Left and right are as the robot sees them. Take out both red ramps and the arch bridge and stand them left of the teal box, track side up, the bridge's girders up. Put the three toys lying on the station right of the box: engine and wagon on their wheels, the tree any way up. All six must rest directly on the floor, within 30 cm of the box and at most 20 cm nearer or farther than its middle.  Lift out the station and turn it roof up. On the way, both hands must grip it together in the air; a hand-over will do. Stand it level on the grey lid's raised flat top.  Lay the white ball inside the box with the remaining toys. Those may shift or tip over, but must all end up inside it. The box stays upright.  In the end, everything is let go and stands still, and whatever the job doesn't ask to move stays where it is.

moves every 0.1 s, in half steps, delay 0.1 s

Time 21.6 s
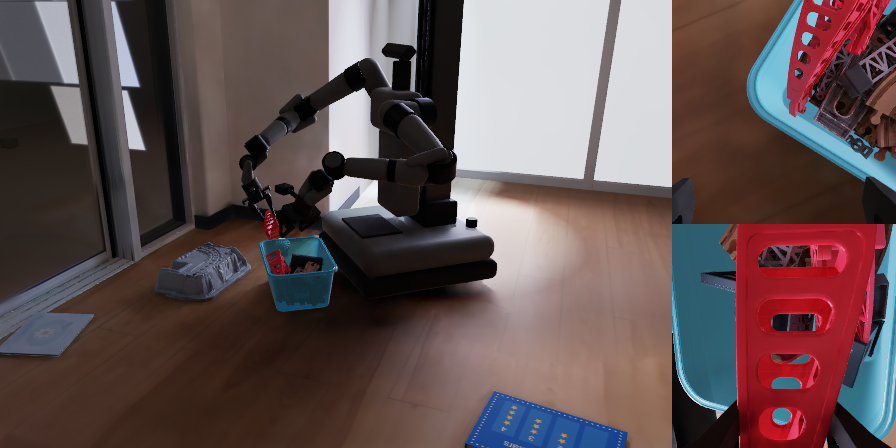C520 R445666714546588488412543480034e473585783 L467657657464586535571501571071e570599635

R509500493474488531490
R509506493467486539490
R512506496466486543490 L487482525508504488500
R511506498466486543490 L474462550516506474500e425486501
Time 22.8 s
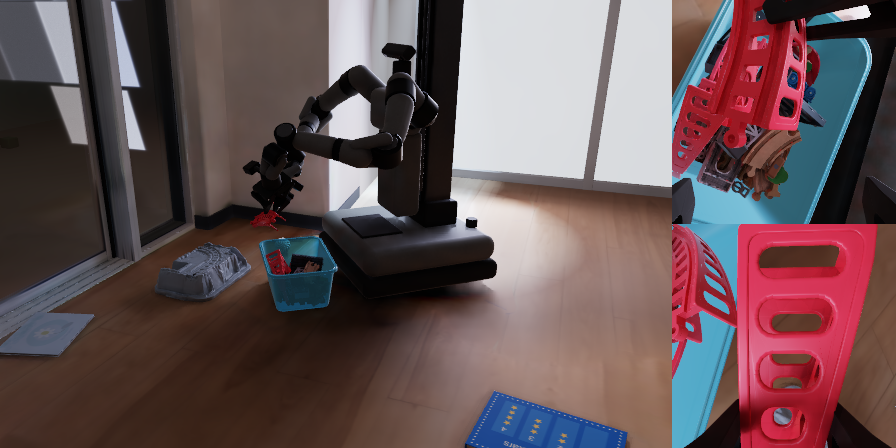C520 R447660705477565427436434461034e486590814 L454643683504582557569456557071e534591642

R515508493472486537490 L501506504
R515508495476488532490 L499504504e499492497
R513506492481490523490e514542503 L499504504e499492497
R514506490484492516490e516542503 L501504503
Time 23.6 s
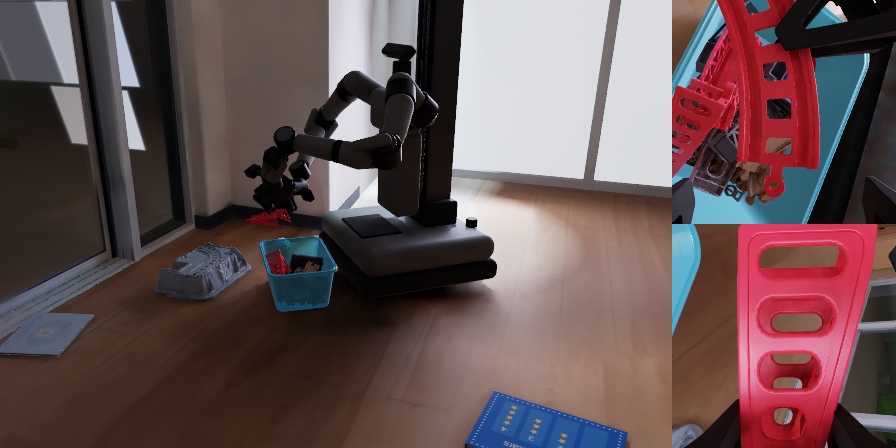C520 R449659703471536412466410474034e490599815 L455645684505582558569455557071e534591642

R501504498
R501504498
R503504499 L502504501
R504504499
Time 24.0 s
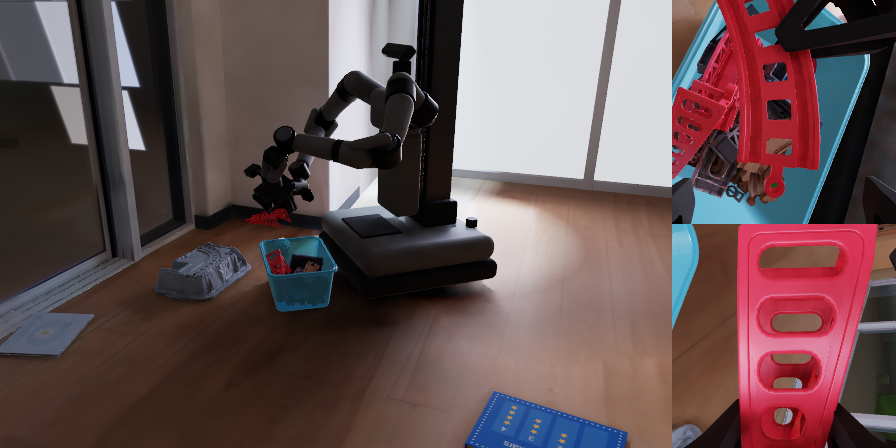C520 R449659703471536411466410475034e490600815 L455645684505581558569455557071e534591642

R503504499
R503504499
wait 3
L505524510
L508540520502502501500
L511544523
L510538527
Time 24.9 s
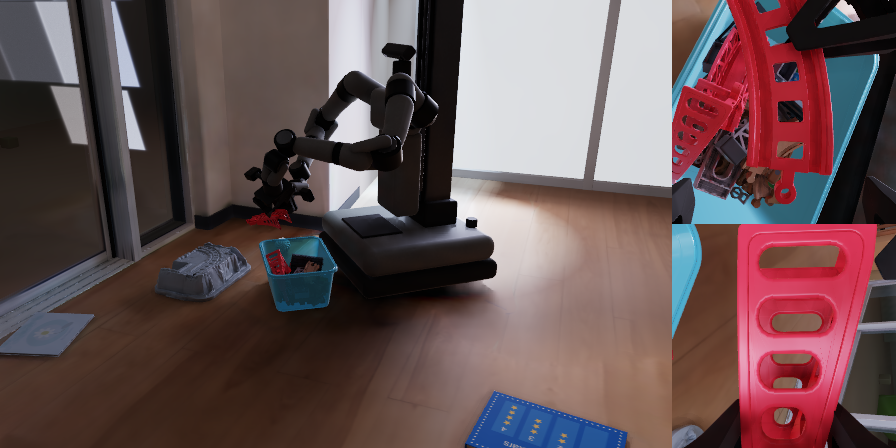C520 R450659703471536411465410474034e490600815 L455649685504582557569456558071e534593643

L501526526
L500522523
L502520520
L503518516
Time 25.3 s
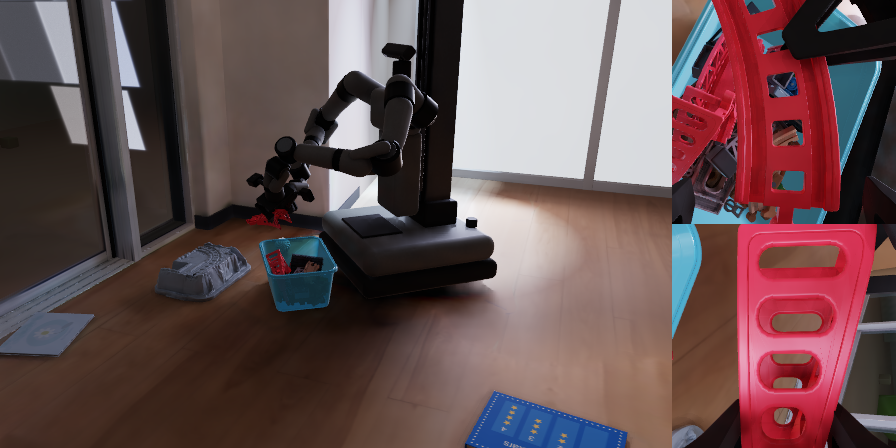C520 R450659703471536411465410474034e490600815 L456653688505581558569455557071e534596644

L501516515
L501516515
L503518516
L504516514
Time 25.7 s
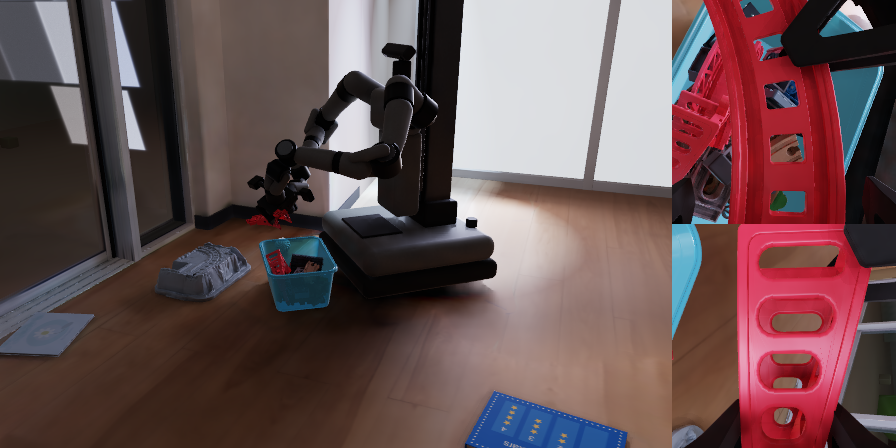C520 R450659703471536411465410474034e490600815 L456656690505581558569455557071e534598645

L502510511502502501460
L499506508501502503460
L499504508501502503460
L500504506500502500460
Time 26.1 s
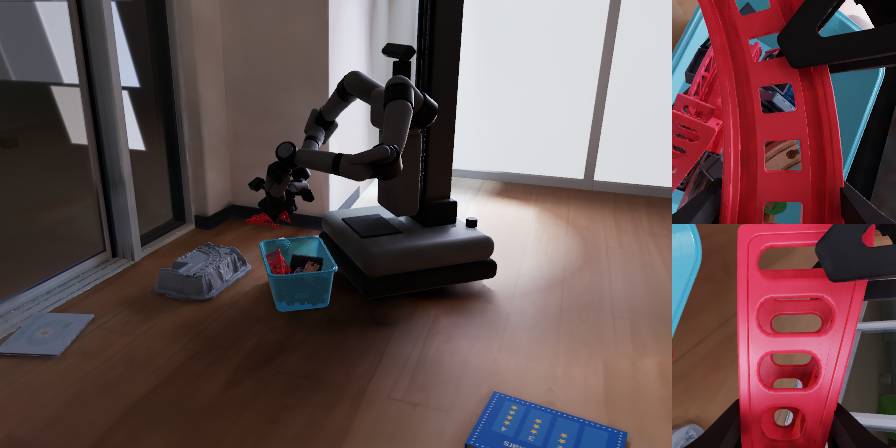C520 R449659703471536412465410474034e490600815 L457657691505581558569455557044e534599645

L500504506500502500460
L500502506499502502460
L501502504
L499502504
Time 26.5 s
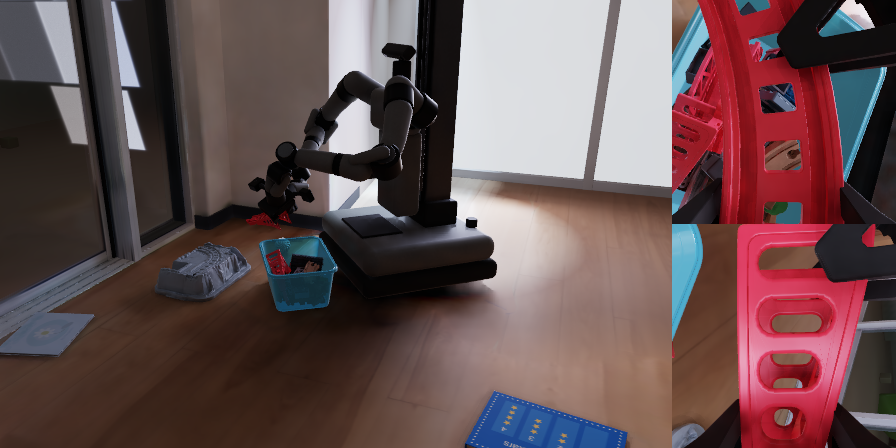C520 R449660703471537412465410474033e490600815 L456657691505581558570456557044e534599645

L501502504
L501502504
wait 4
R500502500500500500522
R500502500500500500522
R500502500500500500520
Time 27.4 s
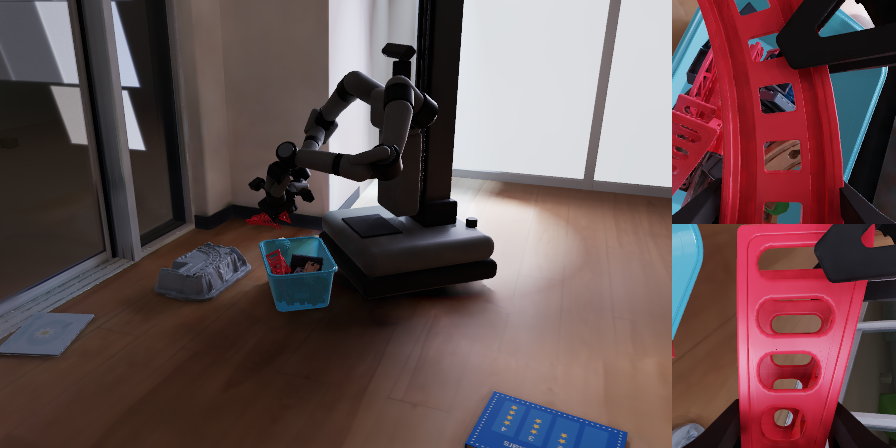C520 R450659703471536411465410474042e490600815 L456657692505581558570456556044e534600645

R497506503 L500502494
R494506504 L501504492
R494506504 L501504492
R497506503 L500502494
R507496524 L499502496
R512486544 L499502496
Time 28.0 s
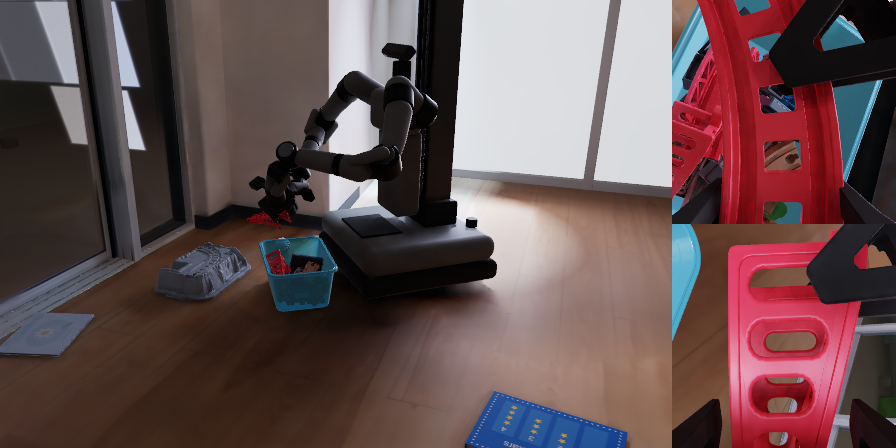C520 R450659703471536411465410474054e490599816 L456657692505581558571456555044e534600645

R514488551 L516510472499500502490
R507488545e521482535 L535516449498502506490
R503498522504502489500e515496522 L558524414493504508490
R502516507509504475500 L569532399492506510490
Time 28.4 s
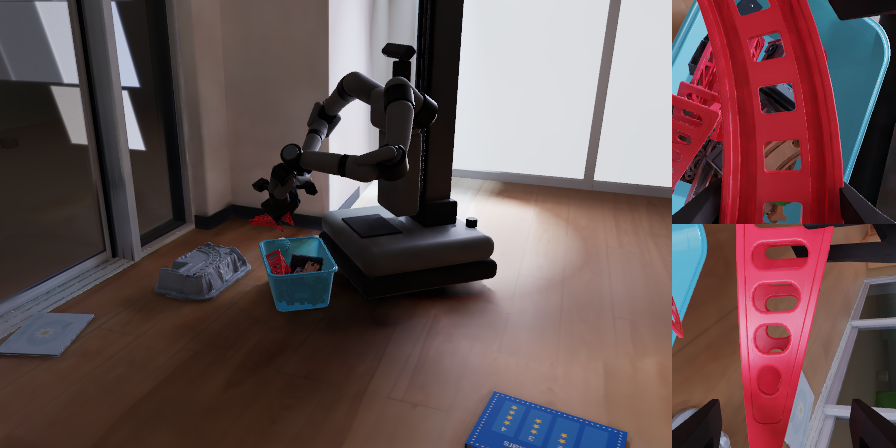C520 R451655711470537412465410474054e493594821 L460658686503582557573459554044e540598642

R503530499515506463500 L575532391492506510490
R496526494517508457500 L576534391491504507490
R488520492518510455496 L577534396491506507490
R482516490517510457500 L576532398492506510490
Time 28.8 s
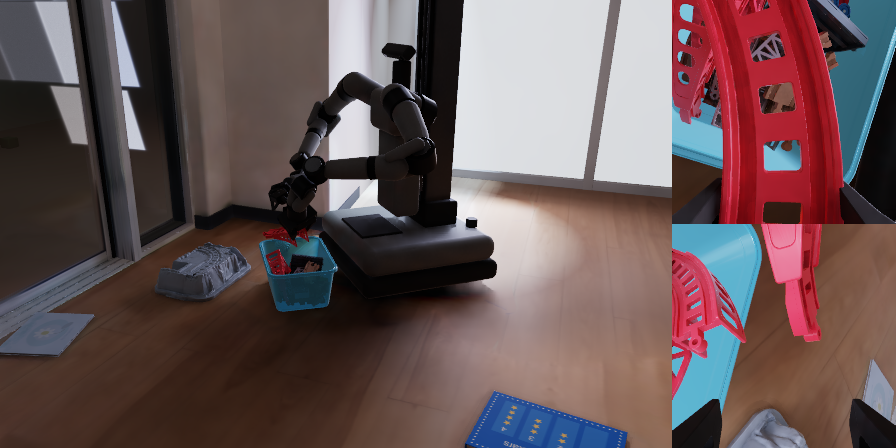C520 R453661711480554418440427467054e492594821 L474663665499585553579468553044e557592634

R486522493518508455495 L577532396492506510490
R488522492518508455500 L580532394490506509490
R486520491520510456500 L578536394490504509490
R487518489520510456500 L577542389490504509490
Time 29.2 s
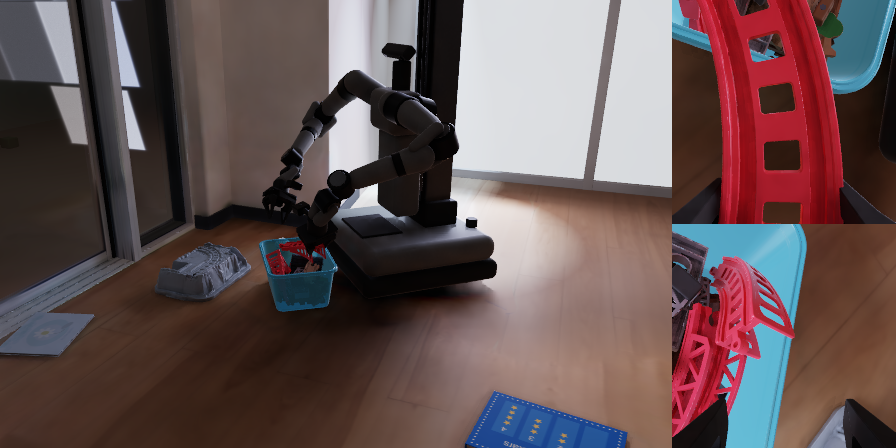C520 R451666710495569428418456463048e489595817 L487668646493587549585479549044e569582632

R487518489518508455500 L564568410490506509490
R487518489515508457500 L552592429490506511490
R489520488518508455494 L530618468492508512490
R492520487518508455494 L514632496496508511490
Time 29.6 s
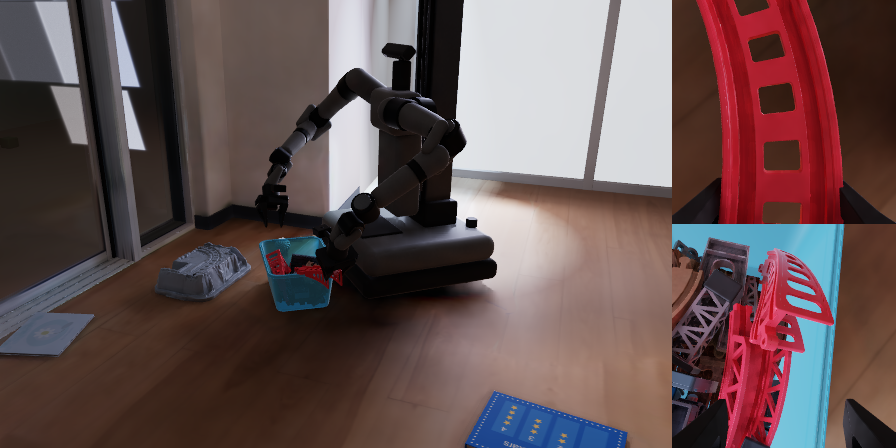C520 R449671709516577438407491465047e485597809 L499681627488590542588490547044e573583632

R491516484518510455495 L498630516498508512490
R493514485518510455500 L499624515498506512490
R500522477513506464500 L496600511499504510490
R506530470507504475500 L494582511500502506490
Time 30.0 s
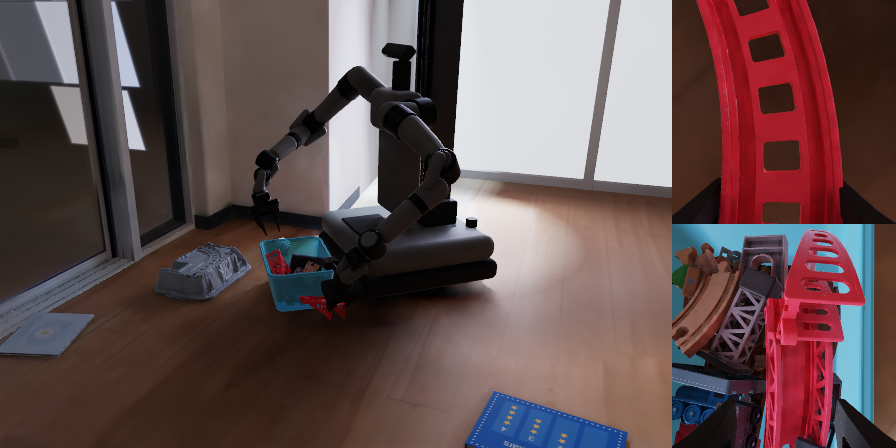C520 R448676708537577447407525473041e480601799 L500705626484590539591498542044e571603637

R515534469503502486500 L492562510
R516530474 L493552508
R512520485 L495538507
R505514498 L495528507
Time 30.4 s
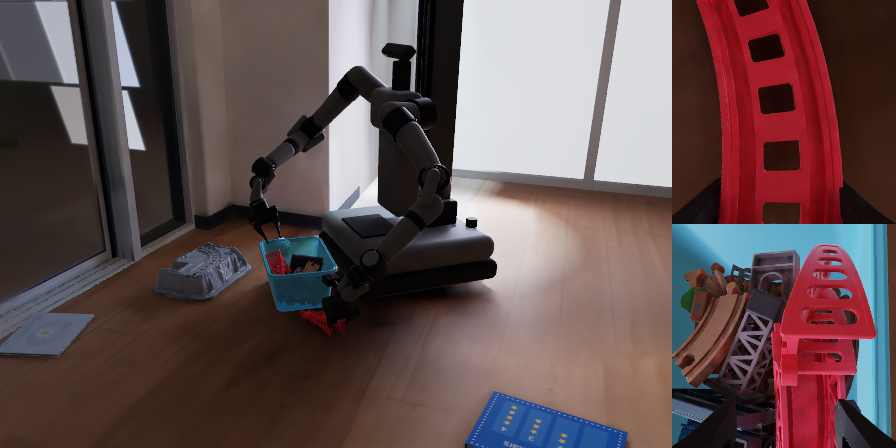C520 R450680702543574448410534474041e479604791 L500717627482590539591500542044e568614641

R497508501 L496514505500500500521
R497506501 L497506501500500500521
R500506500 L496502499500502500519
R499506502
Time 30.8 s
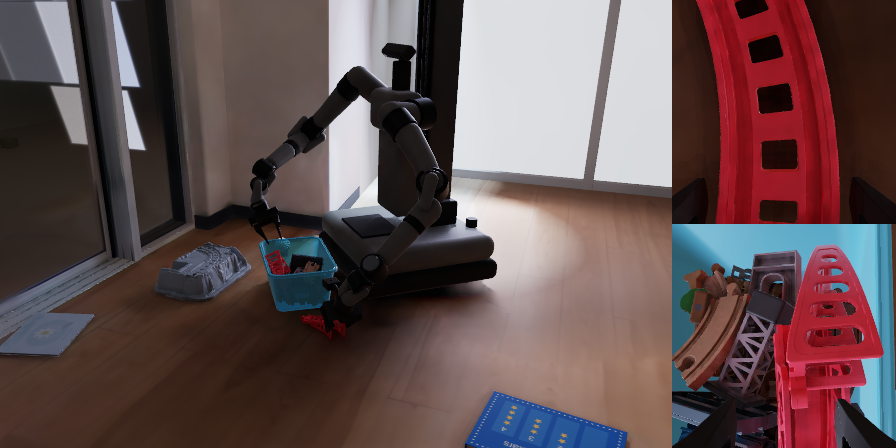C520 R450681702543574448410534474041e479605791 L500720628482590540591500542062e567616643

R500504500
R500504500
R500504500
L501484496
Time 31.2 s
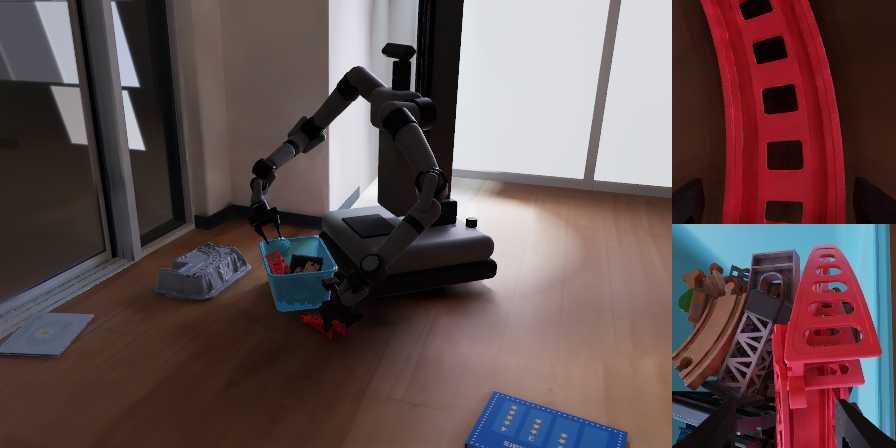C520 R450681702543574448410534474041e479605791 L500720628481590540591500542063e567616643

L505464493
L507442487
L514436486
L513428488
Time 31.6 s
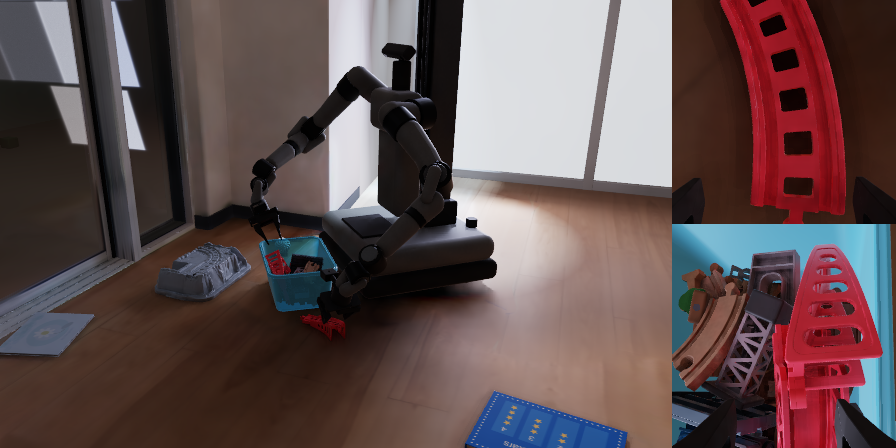C520 R450681702543574448410534474041e479605791 L499711627481590540591501541063e569609639

L512424489
L510440489
L508458488
L502480494
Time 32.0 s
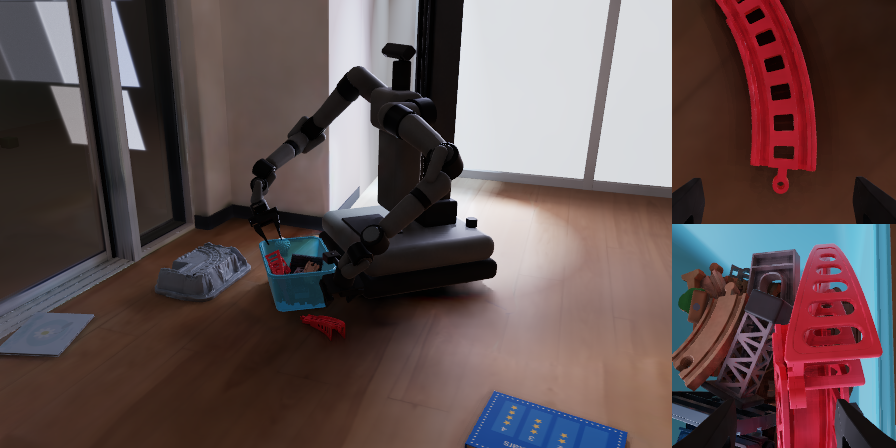C520 R450681702543574448410534474041e479605791 L501697626482590540591500541063e573597635

L501494498
hold
hold
hold
hold
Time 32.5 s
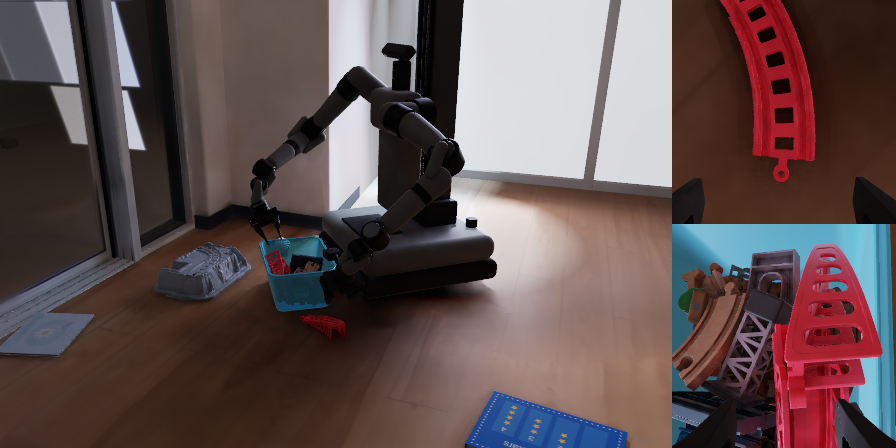C520 R450681702543574448410534474041e479605791 L501696625482590540591500541063e573594634

hold
hold
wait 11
R502528501495494502494
R506552502488488504494
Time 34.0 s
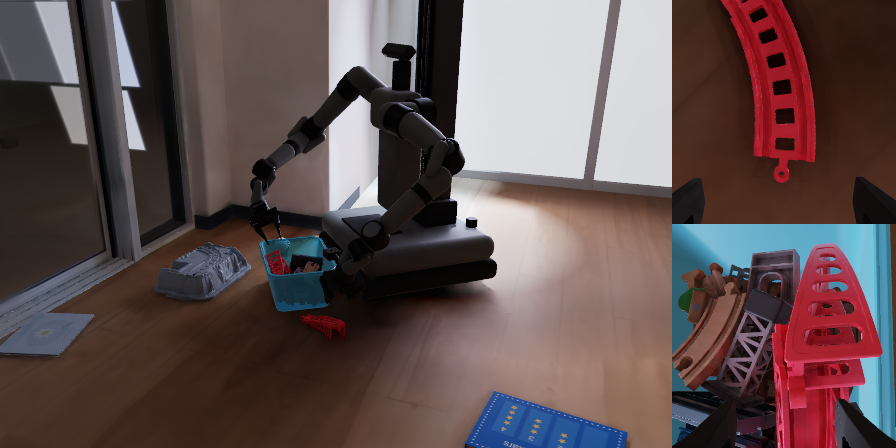C520 R450682702542574448409533474040e480606791 L501695625482590540591500541063e573594634

R517558493491492501500
R525550483
R520526473
R514514473
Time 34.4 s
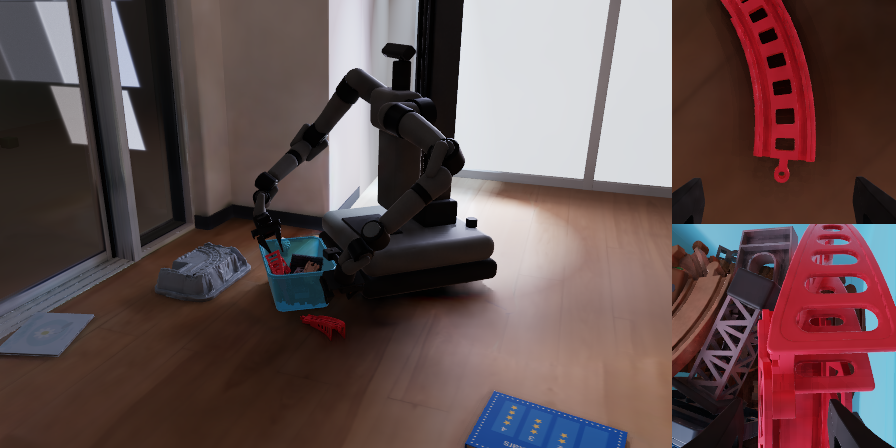C520 R453692701544573447410531469035e482611788 L501695625482590540591500541063e573594634

R507508487497498501465
R501506496497498501464
R498502499499498502479
R500500500500500500493
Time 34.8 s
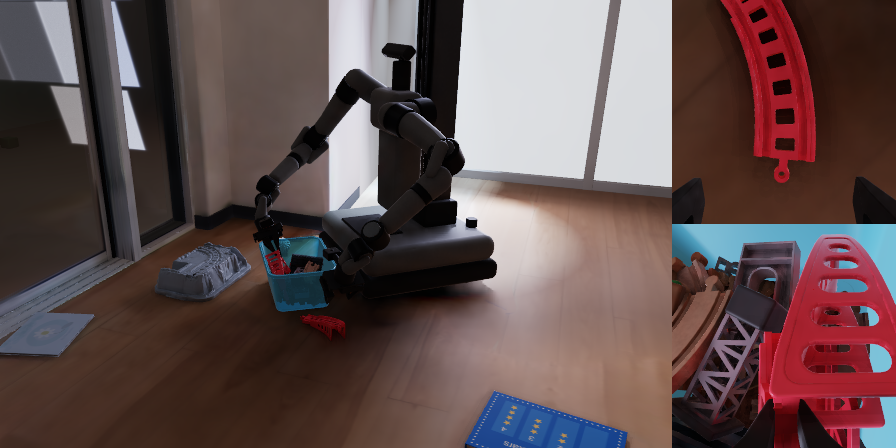C520 R454694699544572447410530468008e482612786 L501695625482590540591500541063e573594634

R498500499500500500493
R499500497500500500493
R500482500
R500464500
R500442500
R493426502
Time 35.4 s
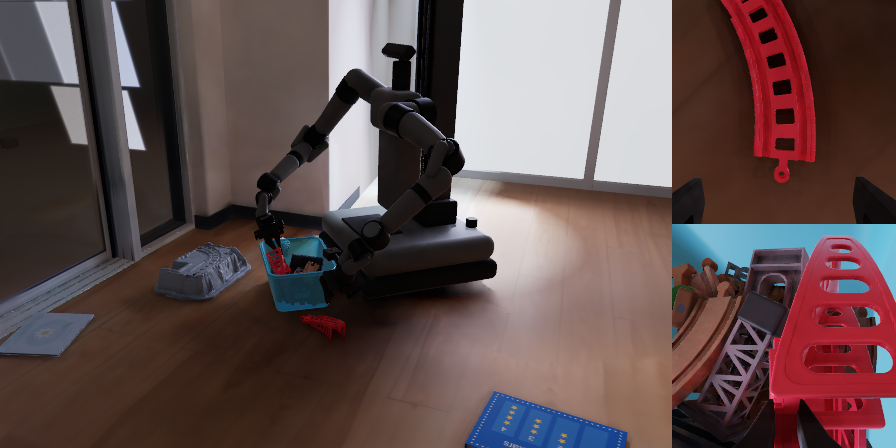C520 R455690699544572447411532468008e482610788 L501695625482590540591500541063e573594634

R490412503
R492408504
R494408504
R497412503
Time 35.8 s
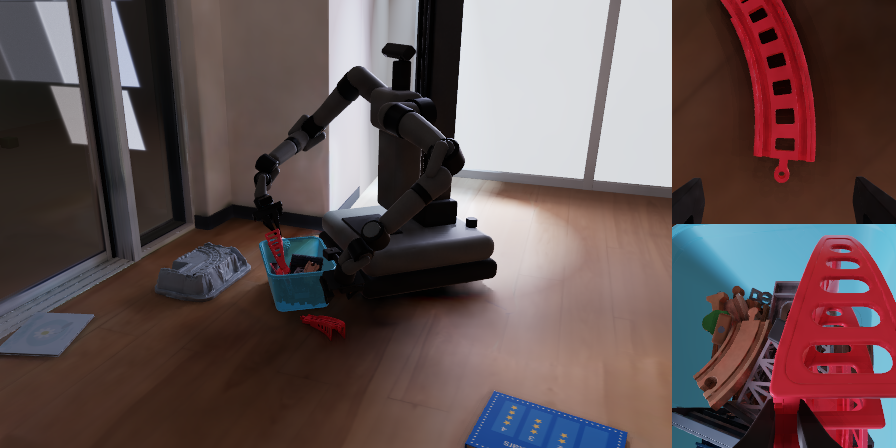C520 R454673698544572447410531468008e479603793 L501695625482590540591500541063e573594634

R496430505
R496448505
R496474505
R497488503
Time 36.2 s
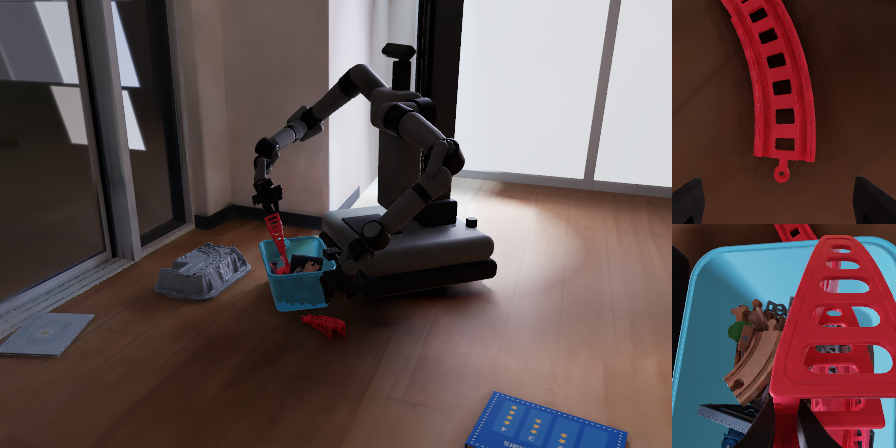C520 R454661699544573447410531468008e478597796 L501695625482590540591500541063e573594634

R497496501
hold
hold
hold
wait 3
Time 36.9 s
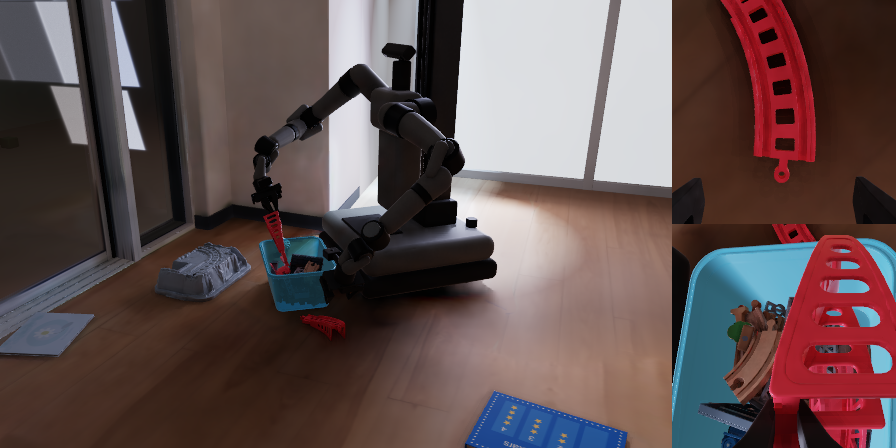C520 R454660699543573447410531468008e478596796 L501695625482590540591500541063e573593634

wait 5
R502502501501504490493 L487484525498498506500
R504502501505510479493 L474466548497496509500
R504504499508516467493 L459444573497496514500
R508504494508518458493 L449428573494494517500
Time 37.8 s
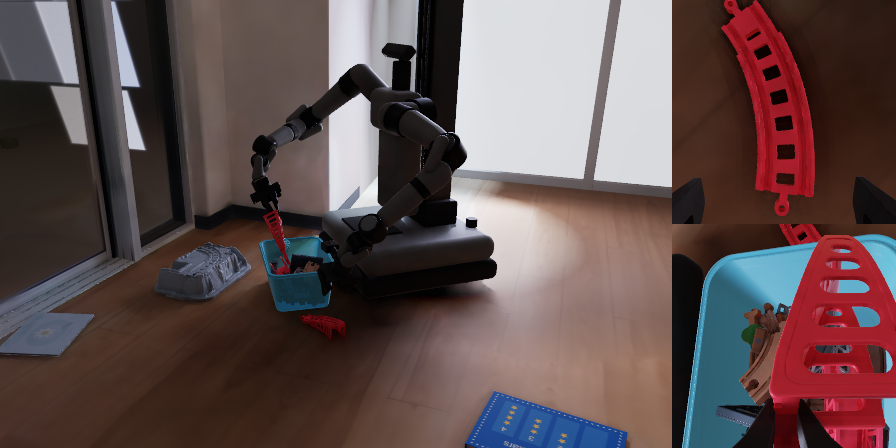C520 R454659700548569447413541474008e477596795 L498691633477589539590504543063e574588633

R509504493509520457493 L443420582493496519505
R511506493512520455493 L445424582494496517505
R513504494510520455493 L447426585496494518505
R511506493510520455493 L444424586496494518500
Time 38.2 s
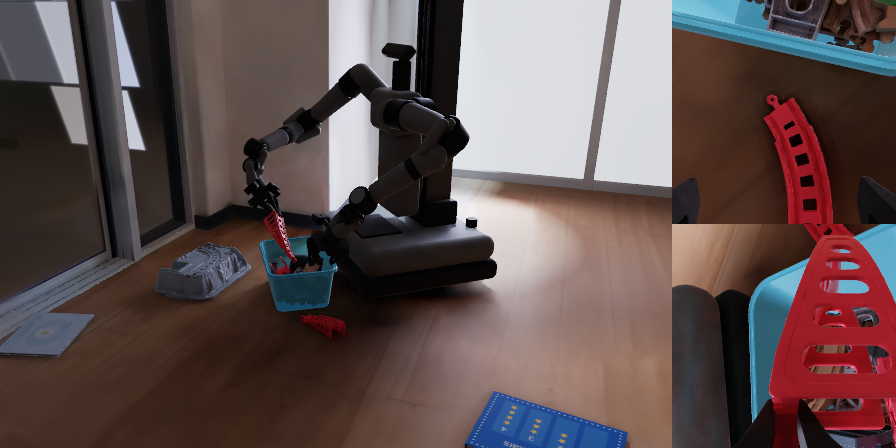C520 R455658700560557444427567490008e476598790 L487676651465587535587516547068e574578632

R508504494510518461493 L444424586495494520500
R510506495508516465493 L443424588495494520500
R509504493505510474493 L443424596498496518500
R506506494503508480493 L439422599499496521500
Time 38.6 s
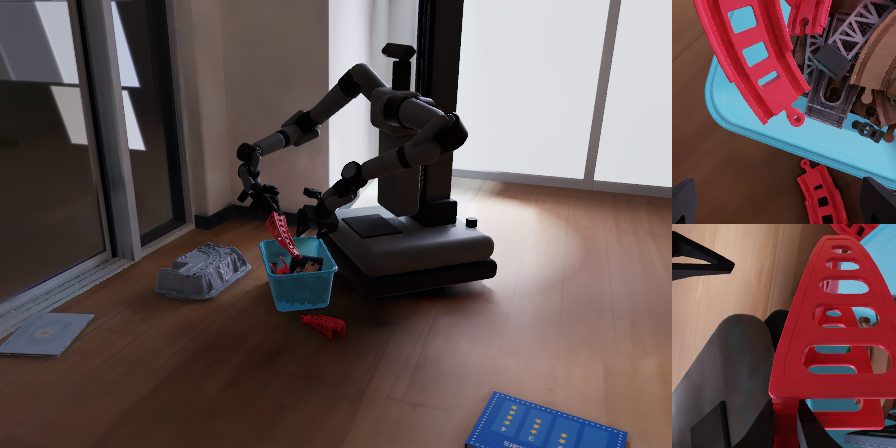C520 R456658700566544439446584503008e475599785 L477661668454584529582528550069e573578632

R506506496501504490493 L436442590497496520505
R504506495 L437464582498498516505e445564510
R505508498 L446494555500500511500e447546511
R505508498 L451512519499500508500
